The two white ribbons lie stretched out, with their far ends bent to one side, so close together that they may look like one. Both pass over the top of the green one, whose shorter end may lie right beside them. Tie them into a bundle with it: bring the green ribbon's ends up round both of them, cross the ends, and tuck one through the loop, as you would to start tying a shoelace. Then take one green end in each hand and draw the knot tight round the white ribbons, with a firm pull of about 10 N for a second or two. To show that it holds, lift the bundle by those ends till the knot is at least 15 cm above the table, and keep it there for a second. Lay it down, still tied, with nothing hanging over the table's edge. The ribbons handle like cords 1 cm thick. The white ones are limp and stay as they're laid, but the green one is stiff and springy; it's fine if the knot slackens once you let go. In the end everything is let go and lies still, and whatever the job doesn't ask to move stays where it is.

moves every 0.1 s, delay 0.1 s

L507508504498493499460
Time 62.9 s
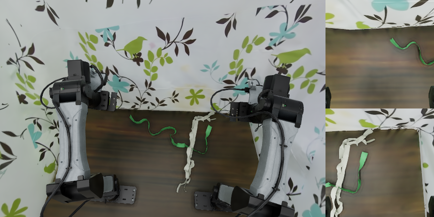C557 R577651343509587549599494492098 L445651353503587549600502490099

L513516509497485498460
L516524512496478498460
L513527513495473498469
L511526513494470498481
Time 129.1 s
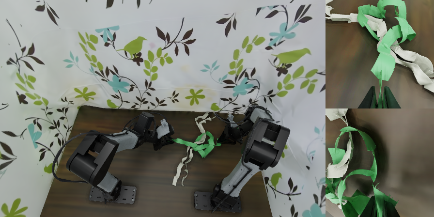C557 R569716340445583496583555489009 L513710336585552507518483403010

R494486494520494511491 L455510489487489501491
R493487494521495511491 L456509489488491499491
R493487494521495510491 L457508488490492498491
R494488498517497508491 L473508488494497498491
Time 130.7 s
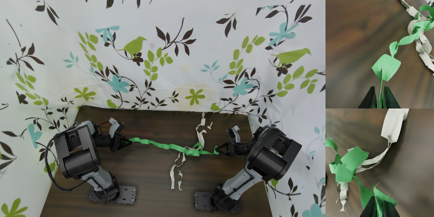C557 R563711329422559522563572529009 L464707334584551518548446431010

R500496500508498506491 L478510497498504498491
R503496502508498505491 L480510498499505498491
R505495503507499505491 L483509497497506497493
R507495504507499504491 L484510497496505497494
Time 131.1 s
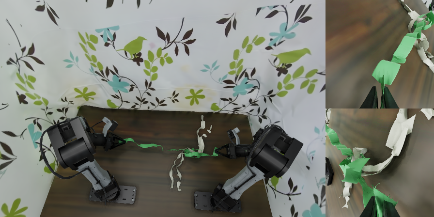C557 R562711327417553520556576532009 L457707334586549515545442431009

R507495507507500502491 L489510496498504498492
R507495507507500501491 L490509496498504498492
R507495506506500501491 L491508496496503497491
R507495506506500502491 L489509497496503497492
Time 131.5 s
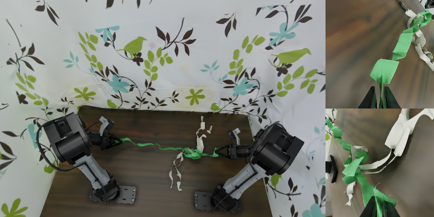C557 R562710327415549519553578534009 L454707334588547511541440431010

R508496506506501501491 L489509497496502497491
R509496506506501501491 L488509497496502497491
R510496506506501500491 L489509497496502497491
R510497507506501499491 L491509498498501499491
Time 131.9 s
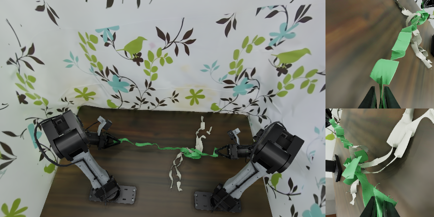C557 R562710326413546517549580534009 L451707334589545508538437432010

R511498507507501498491 L493509498
R511498507506501498491 L494508499
R511498507506501498491 L494508499
R509499505505501498491 L494508499
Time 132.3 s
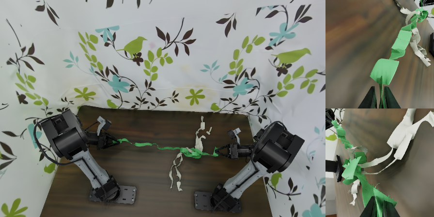C557 R562709327412545518548580535009 L451707334589544507536437432010

R508499504504501497491 L494508499
R508499504504501497491 L494508499
R508499504504501497491 L494508499
R508499504504501497491 L494507500
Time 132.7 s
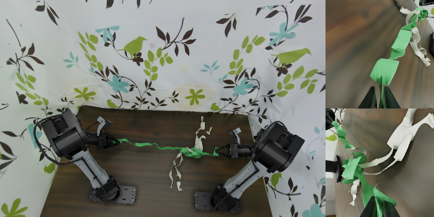C557 R562709327412545518548580536009 L451707334589544506536437432010

R508499504504501497491 L494507500
R507499503504501497491 L494507500
R507499503504501497491 L494506500
R507499503504501497491 L494506500
R507499503504500497491 L494506500
R507500503503500497491 L494506500
R507500503503500497491 L494506500
R507500503503500497491 L494506500
R507499503503501497491 L494506500
R510499503503501497491 L491506500
R513499503503501497491 L488506501
R513500503503500497491 L488506501
R513501503504500497491 L487507502
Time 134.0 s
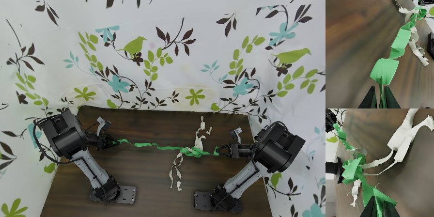C557 R563708327412544520548581535009 L450707333590543505535435433010

R514502503504500496491 L486506503
R514502503504500496491 L486506504
R514502503504500495491 L487506504
R513503503504500495491 L487507504
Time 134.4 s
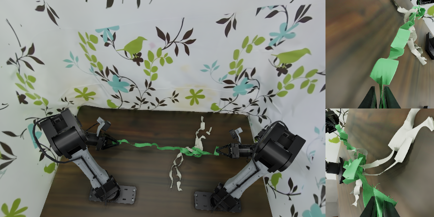C557 R563708327411542519546581535009 L450707332590542504534434433010

R513503503504500495491 L487507504
R513502503504500495491 L487507504
R513502503504500495491 L487507504
R513502503504500495491 L487507504
R513503503504500495491 L487507505
R513503503504500495491 L487507505
R513502503504500495491 L487507504
R513502503504500495491 L487506504
R513502503504500495491 L487506504
R513502503504500495491 L487506504
R513502503504500495491 L487506504
R513502503504500495491 L487506504
R513503503504500495491 L487506504
R513503503504500495491 L487506505
R513502503504500495491 L487506504
R513502503504500495491 L487506504
R513502503504500495491 L488506504
R513502503504500495491 L488506504
R513502503504500495491 L488506504
R513502503504500495491 L487506504
R513503503504500495491 L488506504
R513503503504500495491 L488506504
R512495500508503488491 L488498501504495508491
R511486497511506482491 L489490499508493514491
R510477493512508477491 L490481495510490519491
R509473491511509475491 L490477493511489522491
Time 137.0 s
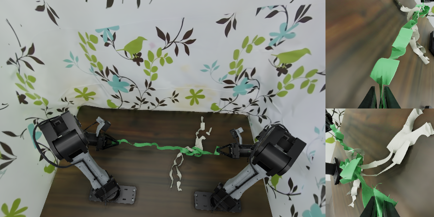C557 R563705327416548524553575538009 L450705332587548509539441430010

R508473490508509475491 L490476492508488522491
R508473489506509474491 L490476491505489522491
R508472487503508473491 L491474490502489523491
R509471485500508473491 L491472489500489523491
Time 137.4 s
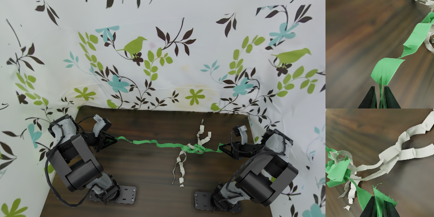C557 R563693326432562539573554542009 L450693330574562526556464426010

R509471485497508473491 L490471488498489523491
R510467488497508473491 L489469490497490523491
R510471490497507476491 L488474492497491521491
R510476490497507478491 L488481493496492519491
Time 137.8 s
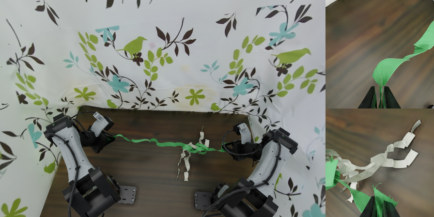C557 R562682322451574545586534538009 L451681327557574537568484429010

R511487491496506483491 L488491494494493515491
R511492492496505486491 L487497495493493512491
R511498494495504489491 L487503496492494509491
R510502496496503491491 L487506497493495508491
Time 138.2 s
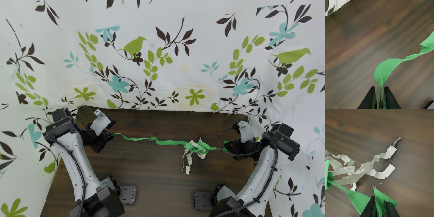C557 R563675321461579547591523535009 L451675326547578541572493431010

R510504496496502491491 L487508498493496507491
R510504496497502492491 L487508498494496507491
R510504496497502491491 L487508499494497507491
R510504496497501492491 L487508499494497507491
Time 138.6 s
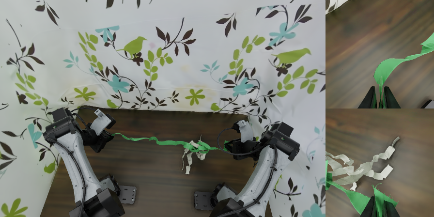C557 R563675321462580547591524533009 L451674326546579540573492432010

R510504497497501492491 L487508499495497506491
R510504497498501492491 L487508499495497506491
R510503497498501492491 L487508499495498506491
R510503497498501492491 L487507499495498506491
R510504497498501492491 L487507499496497506491
R510504497498501492491 L487508499495497506491
R510504497497501493491 L488508499495497506491
R510504497497501493491 L487508499495497506491
R510503497498501492491 L487508499495498506491
R510503497498501492491 L488508499496498506491
R510503497498501492491 L488508499496498506491
R510503497498501493491 L488508499495498506491
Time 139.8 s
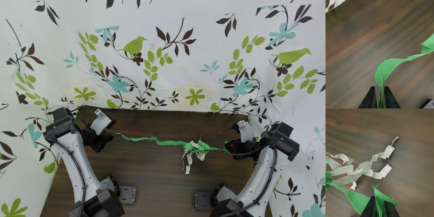C557 R563675320463581546592523533009 L451674325545580540573492432010

R510503497498501493491 L488508499495498506491
R510503497498501493491 L488508499496498506491
R510503497498501493491 L488508499496498506491
R509515507499500494491 L489519508496498504491
R509527516499500496491 L490531518496498502491
R507535519498501498491 L491540521495498500491
R507543517494502501491 L492546520493496499491
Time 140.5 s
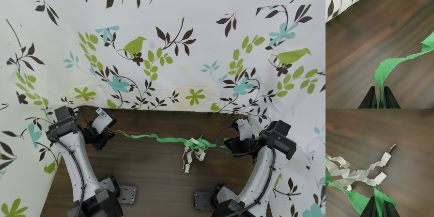C557 R563677325463579550591520536009 L451676330546578543571496430010

R506545518494502501491 L493548520492496498491
R505543517495502501491 L494546518492496498491
R504543516495503501491 L494546518492496499491
R504544517495503501491 L495548519493496499491
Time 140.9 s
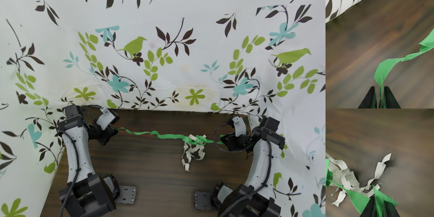C557 R564689334459577549590524537009 L452687339551575542570492429010

R503540514495503501491 L495545515492496499491
R502542512494503501491 L497546513492495499491
R501543513495503501491 L497547515493496499491
R501538509494503501491 L498542510492496499491
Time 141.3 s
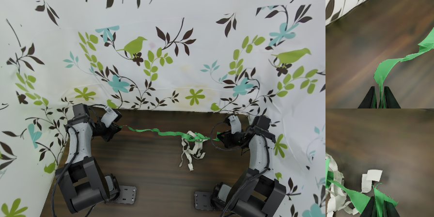C557 R564699342457575550589525538009 L453698347553573543570491429010

R499539506493503501491 L499544508491496500491
R499537507495502500491 L500542508493496501491
R498533503494502500491 L500539503492496501491
R497532499493502500491 L500537498491496501491
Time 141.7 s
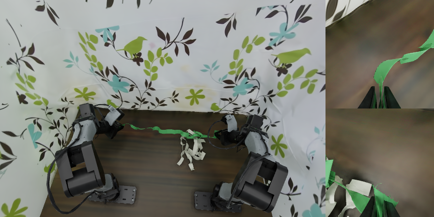C557 R565708349456574551589527537009 L453707354554572543570490429010

R497529499495502499491 L500534498492497501491
R497528498495502500491 L501534497492497501491
R496525495494502500491 L501531495492498501491
R496522494494502500491 L501528493492498501491
